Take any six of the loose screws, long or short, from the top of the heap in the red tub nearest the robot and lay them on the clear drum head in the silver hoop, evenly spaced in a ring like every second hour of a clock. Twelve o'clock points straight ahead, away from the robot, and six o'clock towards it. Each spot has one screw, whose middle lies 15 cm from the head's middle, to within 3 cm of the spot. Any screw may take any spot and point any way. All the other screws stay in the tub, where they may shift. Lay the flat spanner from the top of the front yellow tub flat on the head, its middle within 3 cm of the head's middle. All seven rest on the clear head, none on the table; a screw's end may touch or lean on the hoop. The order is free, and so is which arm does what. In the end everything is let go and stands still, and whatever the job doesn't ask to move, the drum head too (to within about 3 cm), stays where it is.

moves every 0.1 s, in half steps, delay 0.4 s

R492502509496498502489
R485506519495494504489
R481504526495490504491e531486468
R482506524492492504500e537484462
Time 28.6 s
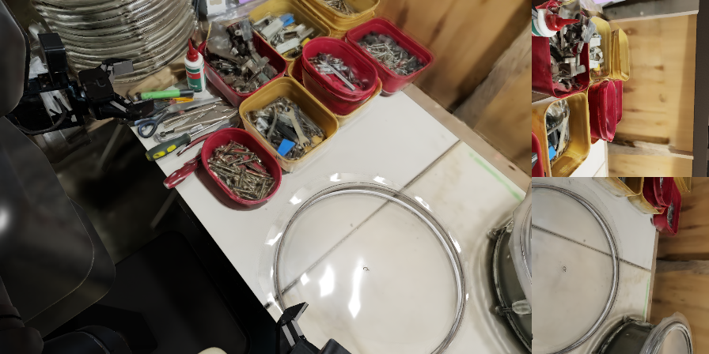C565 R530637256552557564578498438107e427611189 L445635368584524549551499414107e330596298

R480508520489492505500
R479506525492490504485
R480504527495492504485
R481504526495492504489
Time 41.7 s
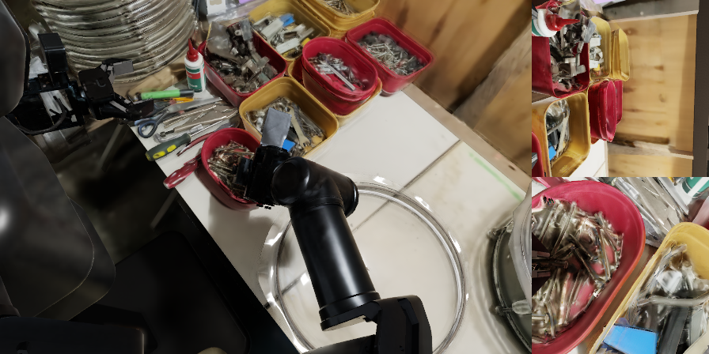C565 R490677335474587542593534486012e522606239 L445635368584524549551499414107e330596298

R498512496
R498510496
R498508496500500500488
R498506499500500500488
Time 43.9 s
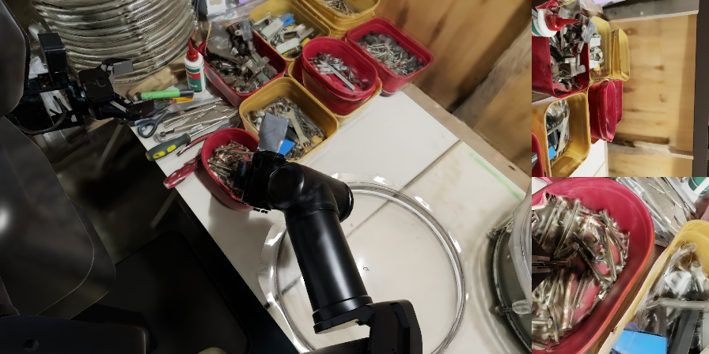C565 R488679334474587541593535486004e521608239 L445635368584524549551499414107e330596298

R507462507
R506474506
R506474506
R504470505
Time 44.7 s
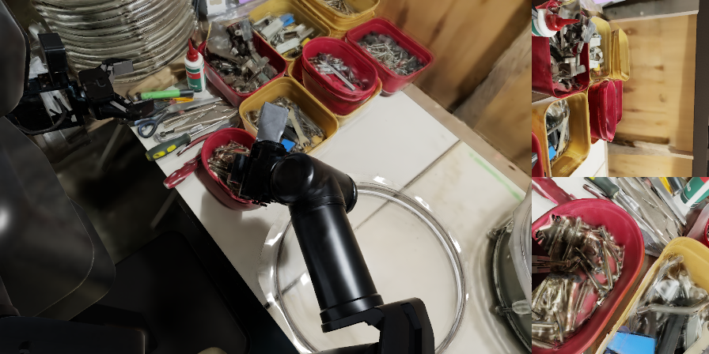C565 R488671334474587541593535486004e523605238 L445635368584524549551499414107e330596298

R504474508e499500504
R502474508
R499470504
R503462507
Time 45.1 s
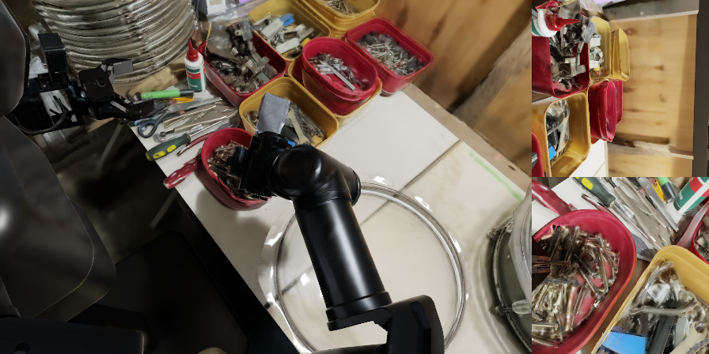C565 R488665334474587541593534486004e524603238 L445635368584524549551499414107e330596298

R506466506
R506480506
R506490506
R504494505
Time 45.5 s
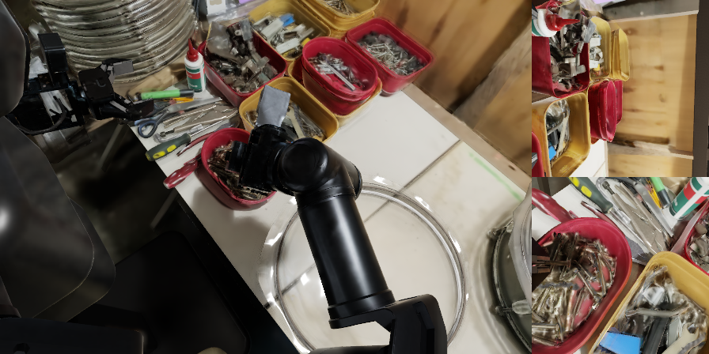C565 R488660334474587541593535486004e525603239 L445635368584524549551499414107e330596298

R504494505
R504494505
R504494505
R502494504
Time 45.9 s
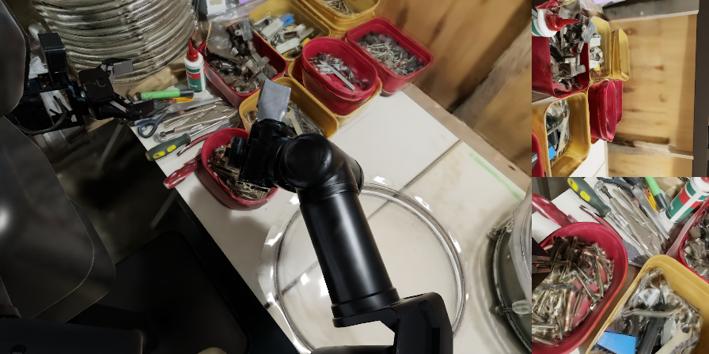C565 R488657334474587541593535486004e525602239 L445635368584524549551499414107e330596298

R502496501
R502498501
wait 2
R526506505499508497496e501498498
R594524514496532492496e505494489
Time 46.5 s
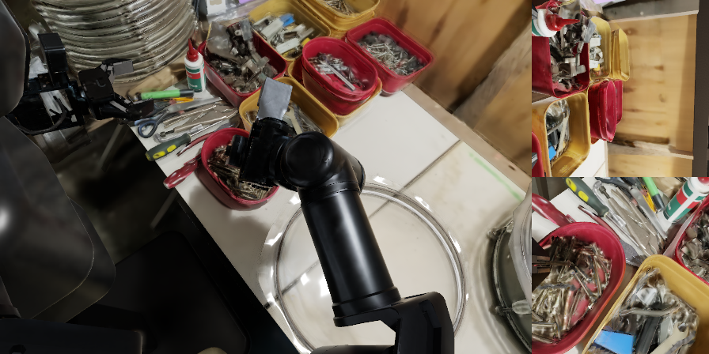C565 R488657335474587542593534486004e525601239 L445635368584524549551499414107e330596298

R689544514492564483496e508488477
R772556487489588476496e509484465
R817556440485600471496e510480459
R699532444489562481496e506488473
R691522417489560481496e505488474
R725518382488574475496e504486472
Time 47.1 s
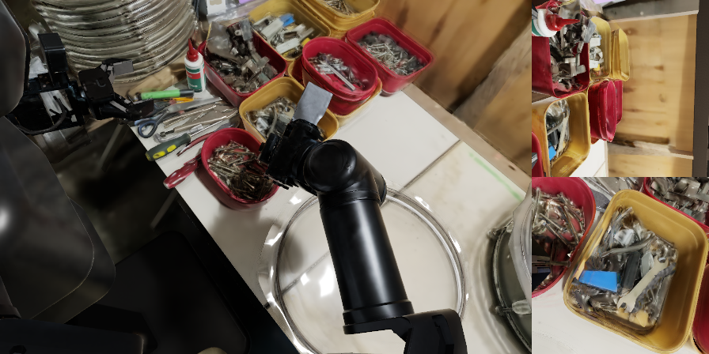C565 R514662337495590544587526457004e526600236 L445635368584524549551499414107e330596298

R735514346485576476496e506482466
R641504391491548485496e504488479
R555500452496520492496e501494491
R509500489
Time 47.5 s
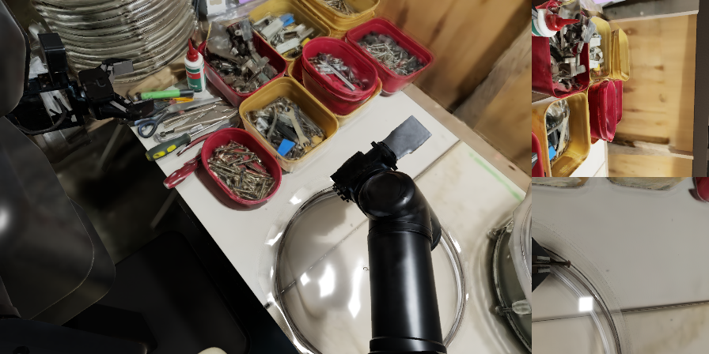C565 R561669324530591530555509417004e528597231 L445635368584524549551499414107e330596298

hold
hold
hold
hold
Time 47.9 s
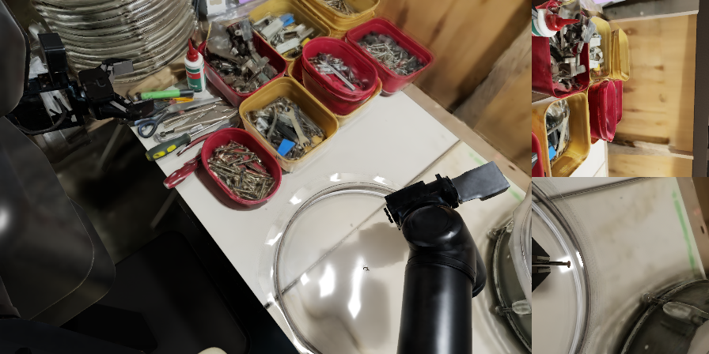C565 R586670306545588514530500405004e528595227 L445635368584524549551499414107e330596298

R500512500
R500524500
R498534499
R497536498
R498524499
R498524499
R500528500
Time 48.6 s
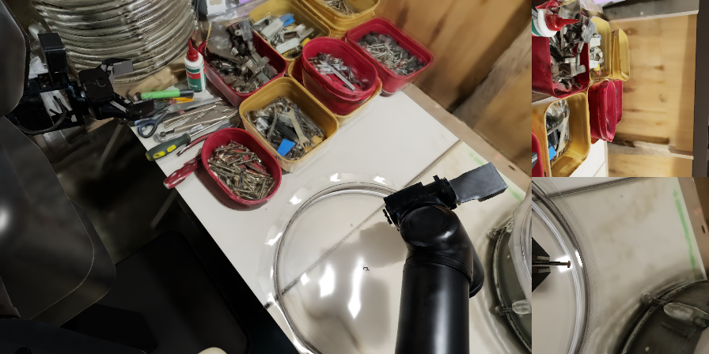C565 R587672306545588514530500405004e528596227 L445635368584524549551499414107e330596298

R497534498
R496532499
R496528499
R497526501
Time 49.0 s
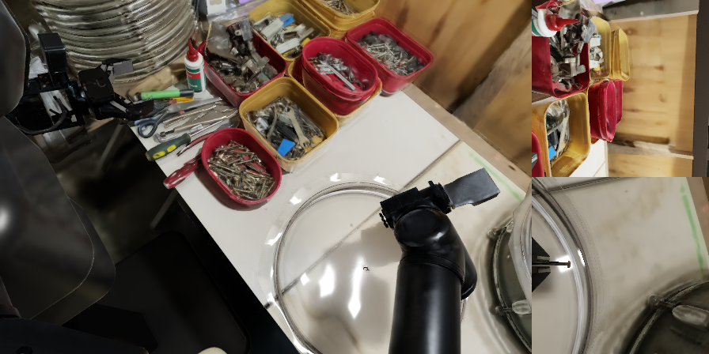C565 R587677306545588514530500405004e527597229 L445635368584524549551499414107e330596298

R498516499500500500514
R498508499500500500507
R498504499500500500505
hold
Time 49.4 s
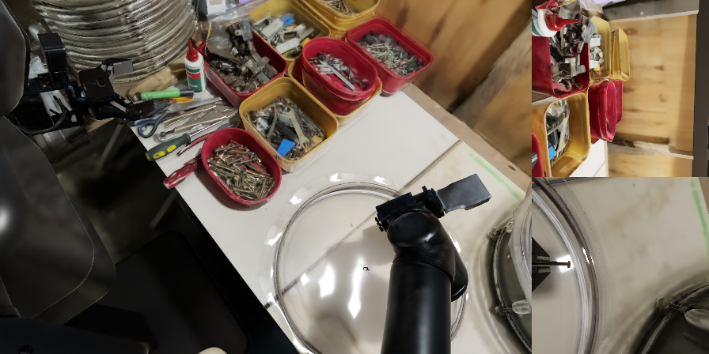C565 R586682306545588514530500405004e526599230 L445635368584524549551499414107e330596298

hold
hold
hold
hold
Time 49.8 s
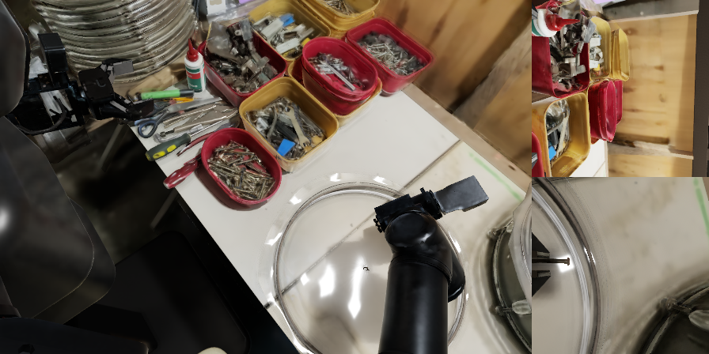C565 R586683306545588514530500405012e526600231 L445635368584524549551499414107e330596298

R500488500
R500476500
R502466501
R503468502
R504468501
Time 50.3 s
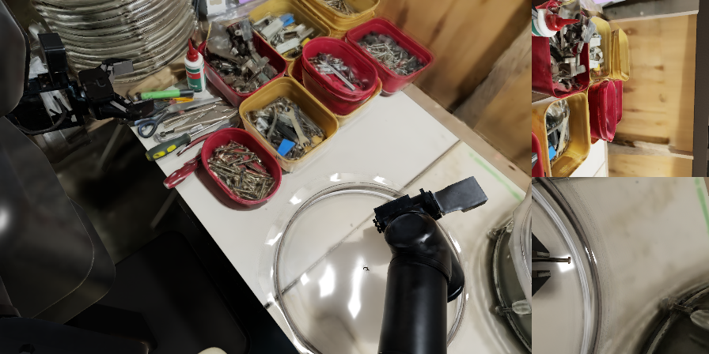C565 R586683306545588514530499405012e526600230 L445635368584524549551499414107e330596298

R503468499
R504464501
R503468502
R503480502
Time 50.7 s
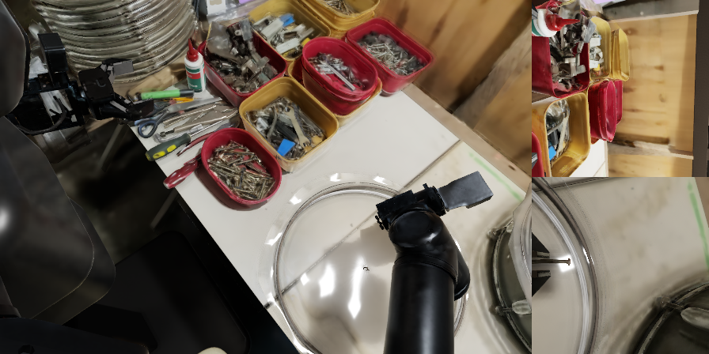C565 R586679306545588514530499405012e527598229 L445635368584524549551499414107e330596298

R502490501
R501496498
R503496499
hold
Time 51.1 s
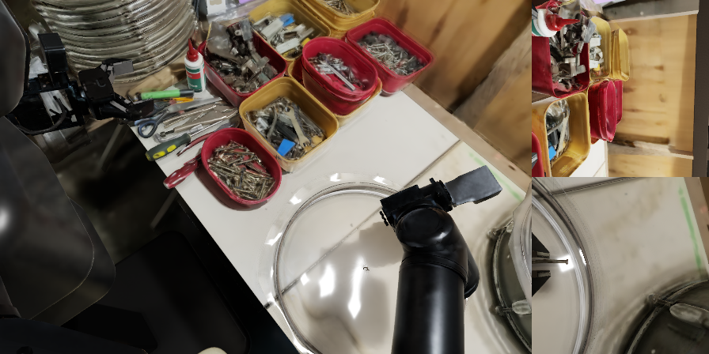C565 R586673306545588514530500405012e528596227 L445635368584524549551499414107e330596298

hold
R487496523503500502500e501500510
R446490582508494505500e503502535
R384480656512486510500e502502573
R316468712515478514500e501496608
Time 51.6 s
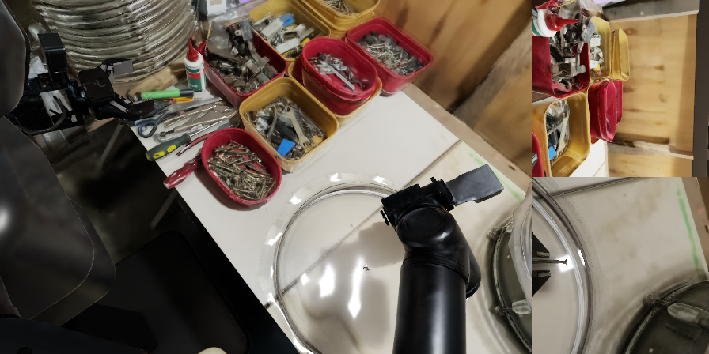C565 R586673306545588514530500405012e528596228 L445635368584524549551499414107e330596298

R260456723512472515500e494484633
R340468634506478509500e496486586
R322466611500476507500e489476593
R271470594489478510500e478462622
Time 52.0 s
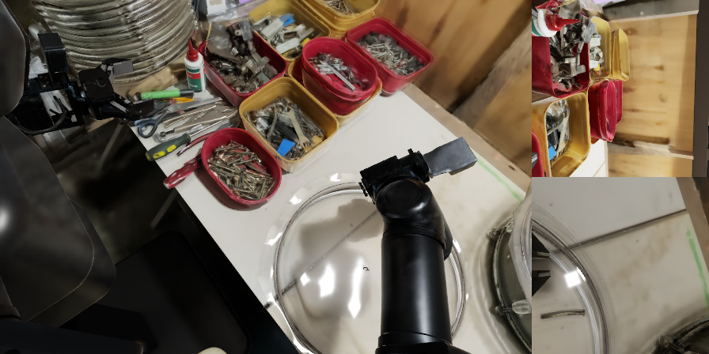C565 R571670326539590521533507406012e528596236 L445635368584524549551499414107e330596298

R308474577491476506500e480470597
R333484532485478497500e472462590
R322498491473484494500e461448603
R295504466466474490500e445438617
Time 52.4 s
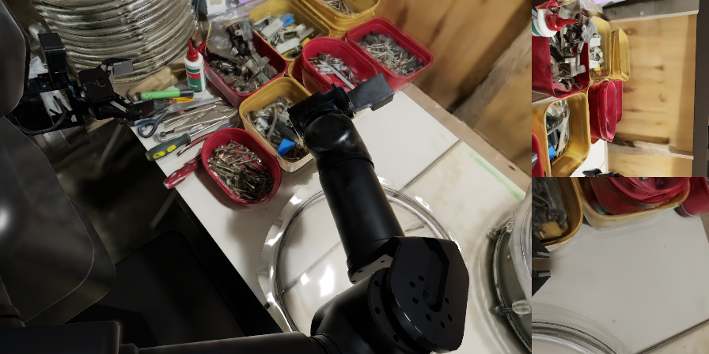C565 R532664354528592526544512411012e527593256 L445635368584524549551499414107e330596298

R366510441465480480500e446442594
R424510438472486477500e456454567
R463506459484492485500e472470539
R485506483494496494500e487478520
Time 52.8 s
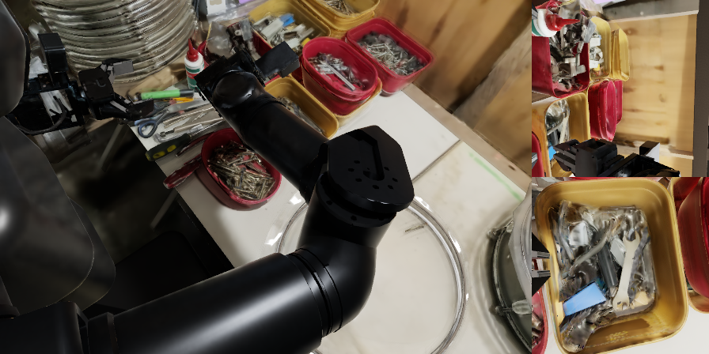C565 R493663358523596515555500417012e520585276 L445635368584524549551499414107e330596298

R495504497e493474514
R496502499e495470516
Re495468516
Re495466516
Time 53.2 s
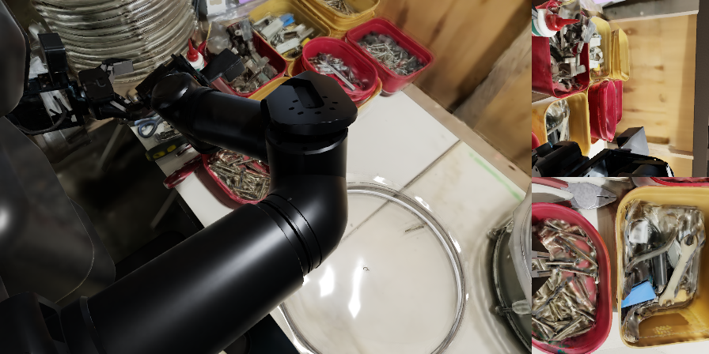C565 R479664348534594502560479423012e513580288 L445635368584524549551499414107e330596298

Re495466516
Re495466516
R504510501
R508522503
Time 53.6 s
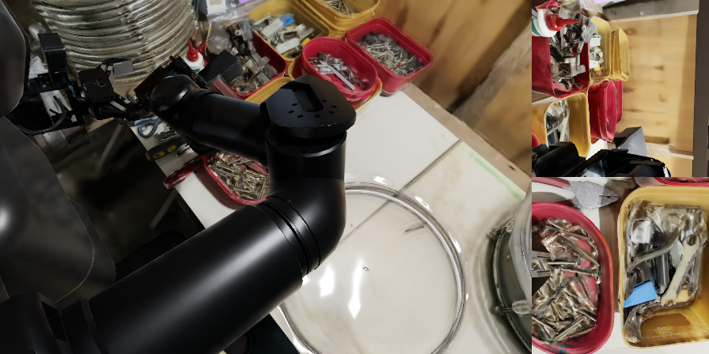C565 R478664348534594502560480423012e513581287 L445635368584524549551499414107e330596298

R513530502
R512530500
R510528499499502502500
R507528497
R507526497
R507524497
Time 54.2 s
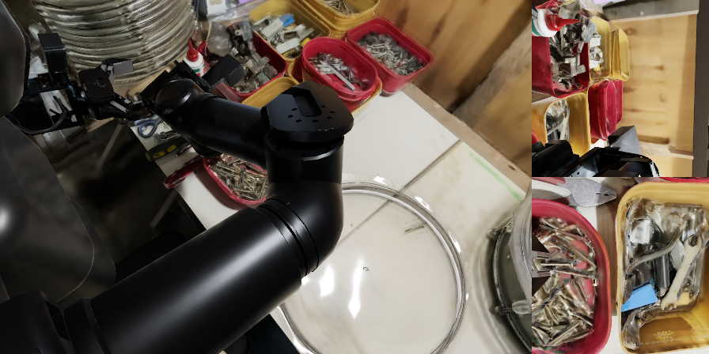C565 R480668349534594502561480423012e512583287 L445635368584524549551499414107e330596298

R506522499
R504520498
R504518498
R504516498
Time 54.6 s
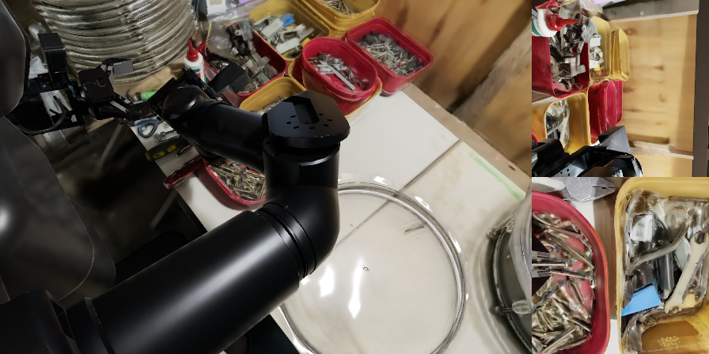C565 R481673349533594502560480423012e512586287 L445635368584524549551499414107e330596298

R503514499
R501512498
R499512497
R499512497
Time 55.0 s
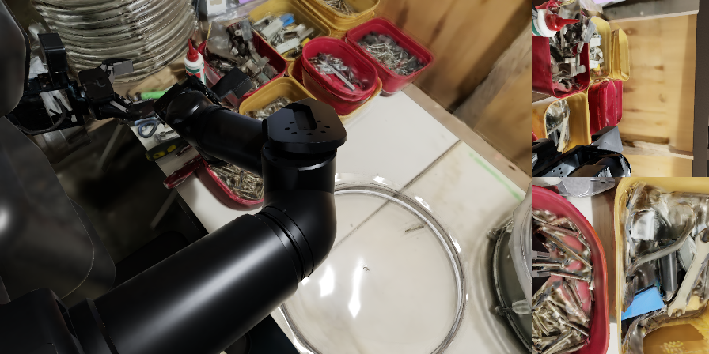C565 R482677349533594502560480423012e511588286 L445635368584524549551499414107e330596298

R501512496
R501512496
R501512496
R502508497
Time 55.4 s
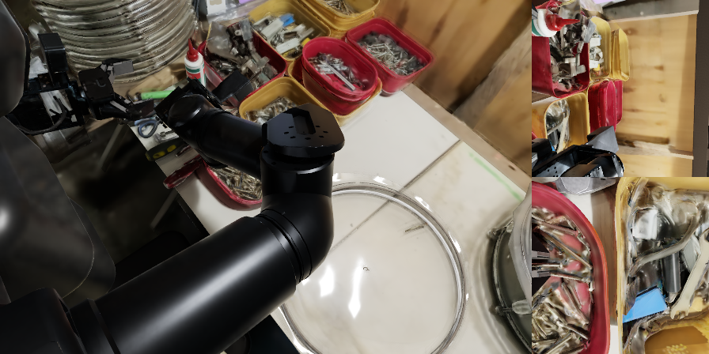C565 R482678348533594502560480423012e511589286 L445635368584524549551499414107e330596298

R501508496
R502510497
R501512496
R501512496
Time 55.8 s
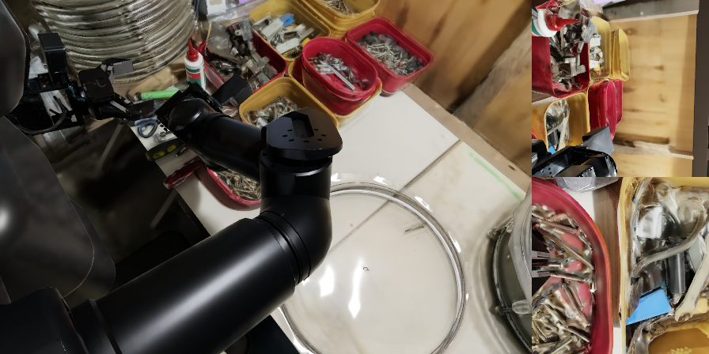C565 R482680348533594502560480423012e510591285 L445635368584524549551499414107e330596298

R502508497
R502504497500502500489
R502504497498502499489
R502504497498502499495
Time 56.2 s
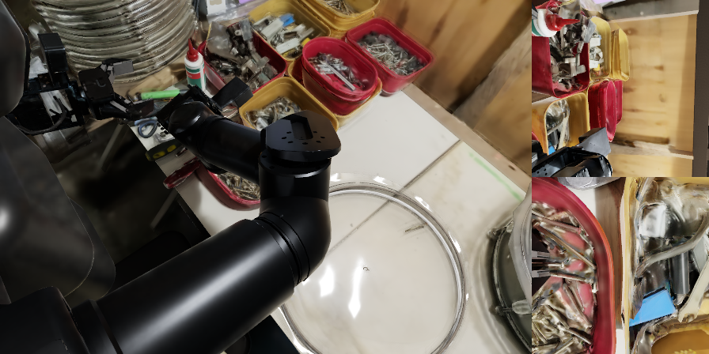C565 R482682347533594502560480423012e510591285 L445635368584524549551499414107e330596298

hold
hold
hold
hold
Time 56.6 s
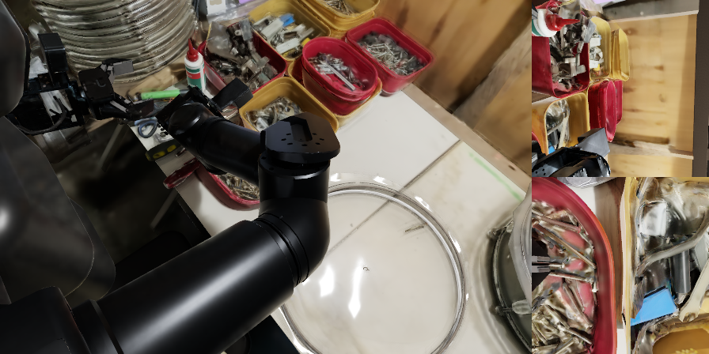C565 R482682347534594501560479422004e510592285 L445635368584524549551499414107e330596298

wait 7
R498490499
R498478499
R500468500
R506464506
R506464506
R504464505
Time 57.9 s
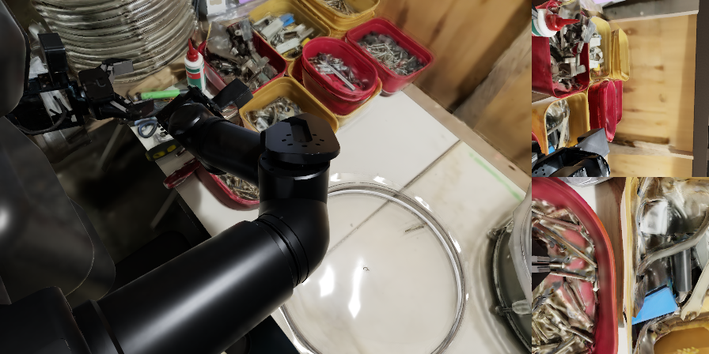C565 R482682346534594500560479422004e510592285 L445635368584524549551499414107e330596298

R504462505
R505462503e511464505
R504462505e512460508
R507462507
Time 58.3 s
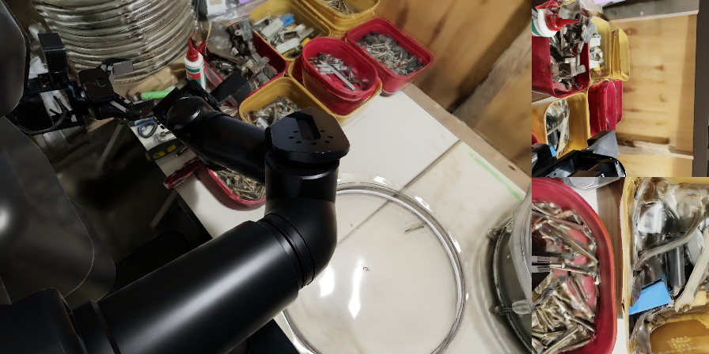C565 R482676346533594500560479423004e512588285 L445635368584524549551499414107e330596298

R504464505
R504464505
R504464505e508462505
R504462505e507456507
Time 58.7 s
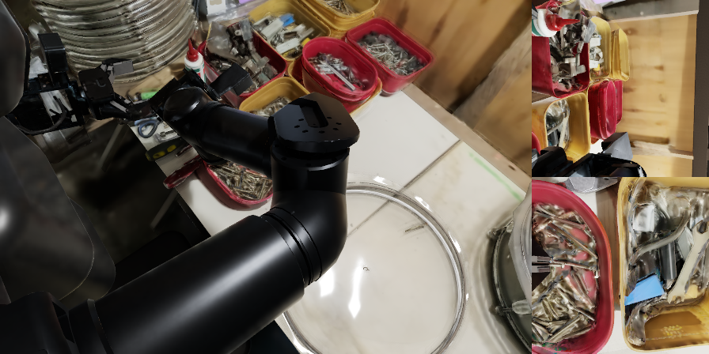C565 R482669346533594500560479422004e514583285 L445635368584524549551499414107e330596298

R507460504
R504470505
R504482505
R502490504e501482503
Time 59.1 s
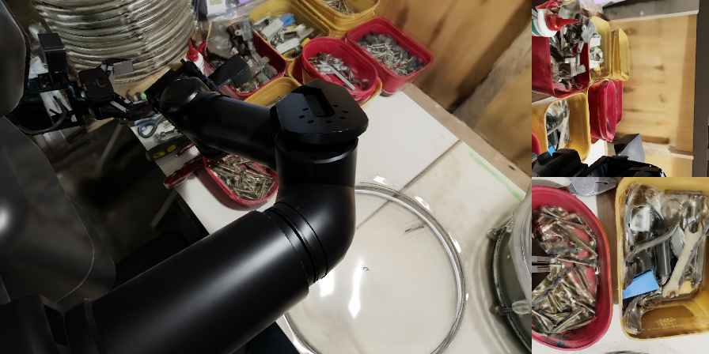C565 R482664346533594500559479422004e515579285 L445635368584524549551499414107e330596298

R502494501e501484503
R502492504
R501494503
R501494503
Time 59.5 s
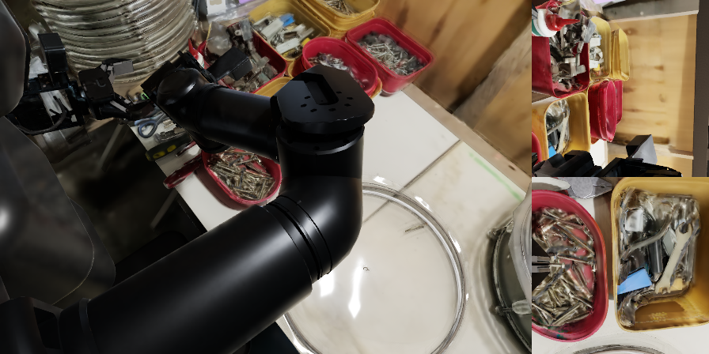C565 R482661346533594500559479422004e516576286 L445635368584524549551499414107e330596298

R501496503
hold
hold
hold
R507500504503500502497e506500494
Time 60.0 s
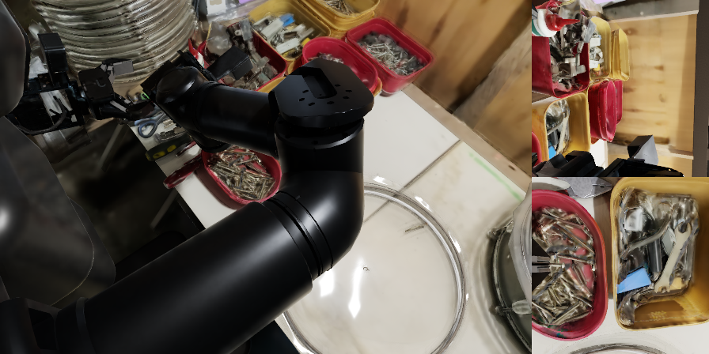C565 R482660346534594501559479422004e516574286 L445635368584524549551499414107e330596298

R527502518509500504497e516506479
R560506530518500505497e531512460
R594512535526504508497e543518438
R629514530531504508497e552522417
R660516514533504505497e555524398
R690518488531506501497e553524379
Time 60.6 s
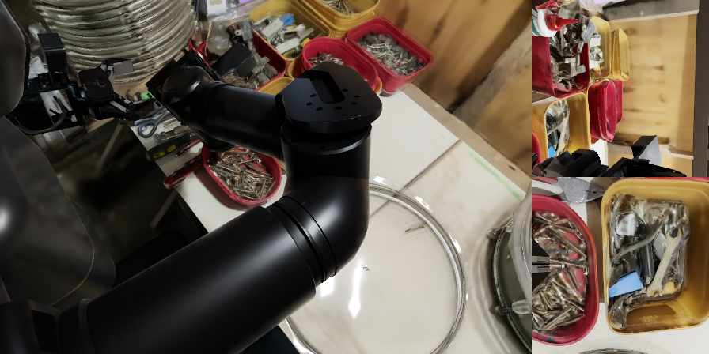C565 R486660349532594507561485422004e518575283 L445635368584524549551499414107e330596298

R708524450525506498497e546524365
R720530410520506494497e536520354
R718538365513504492497e523514348
R708542325504504491497e509506348
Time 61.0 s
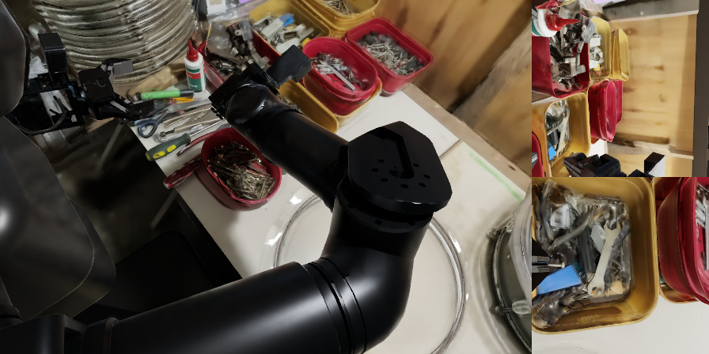C565 R511661356529591529562506422004e527578267 L445635368584524549551499414107e330596298

R688544291496506492497e495500351
R661540269490506493497e484492360
R630536262486506496497e477486375
R600528271482508498497e472484393
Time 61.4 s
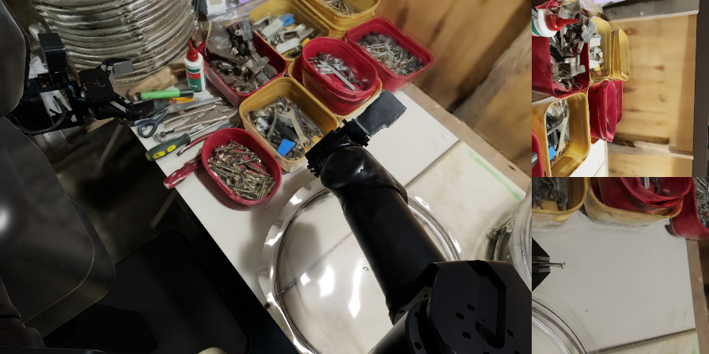C565 R553666339533584543564514424004e533581239 L445635368584524549551499414107e330596298

R571520300483508501497e472484415
R544512345486506503497e477486440
R523506403492506502497e485490464
R509502458e494496484
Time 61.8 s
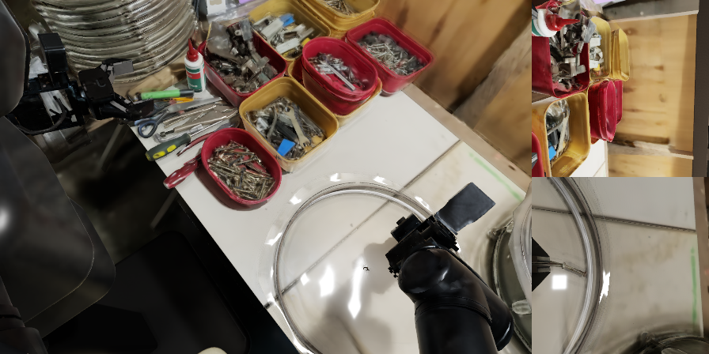C565 R585673290537586535563504422004e530579212 L445635368584524549551499414107e330596298

R500502488
R498504496
hold
hold
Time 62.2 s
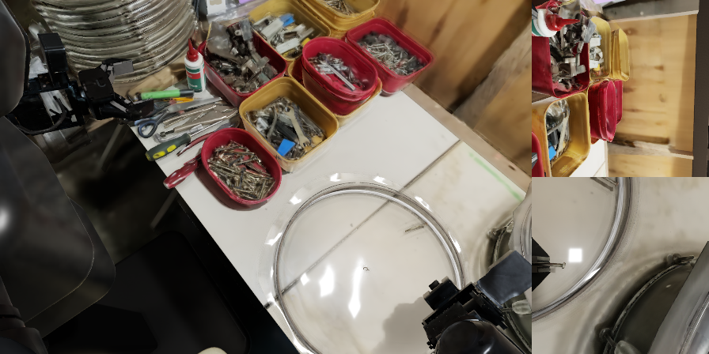C565 R591674269538588528560500420004e527577203 L445635368584524549551499414107e330596298

R499514497
R500524500
R498530499
R497528498
R497526498
R497524498
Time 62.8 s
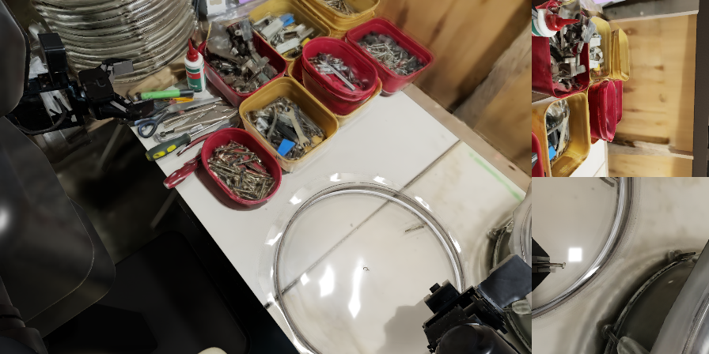C565 R591676269538588529560500420004e527577202 L445635368584524549551499414107e330596298

R498522499
R499520497
R498514499
R498508499499500502514
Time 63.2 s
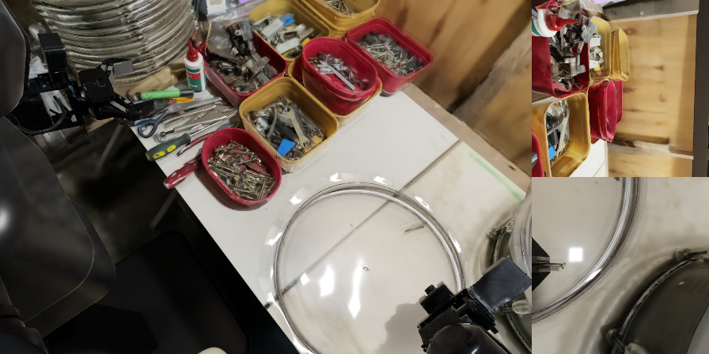C565 R591681269538588529560500420004e527580204 L445635368584524549551499414107e330596298

R498504499499498502508
R498502499500500500506
hold
hold
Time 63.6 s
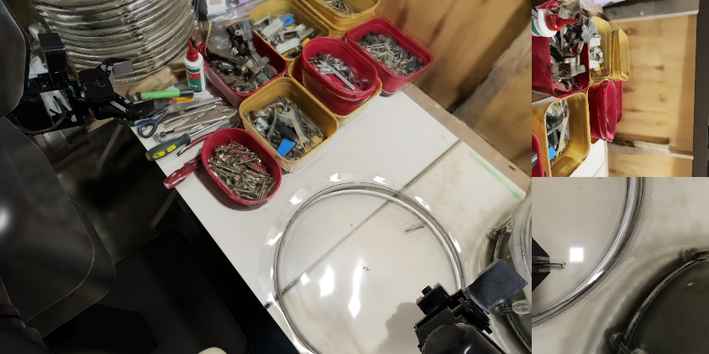C565 R591683269538588528560500420004e527581205 L445635368584524549551499414107e330596298

hold
hold
hold
R500488500
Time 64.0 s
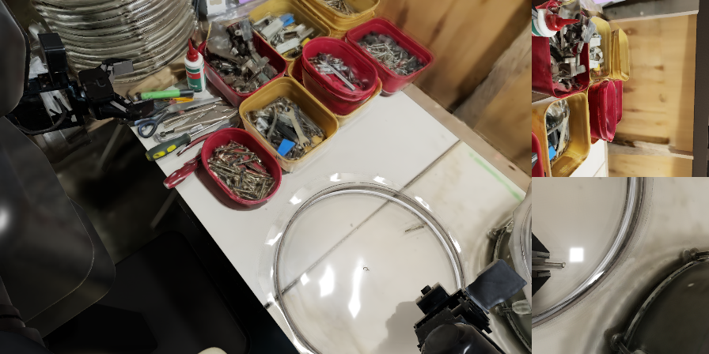C565 R591684269538588529560500420012e527581205 L445635368584524549551499414107e330596298

R500476500
R503478502
R505476503
R502472501
R505474503
R505486503
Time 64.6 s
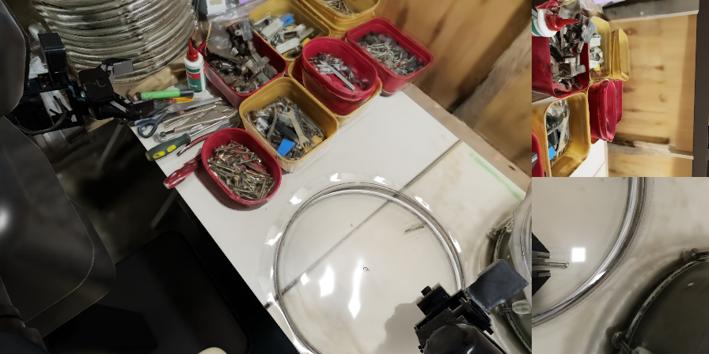C565 R590682269537588528560500420012e527580204 L445635368584524549551499414107e330596298

R502496504
R501496503
R501496503
R503496502
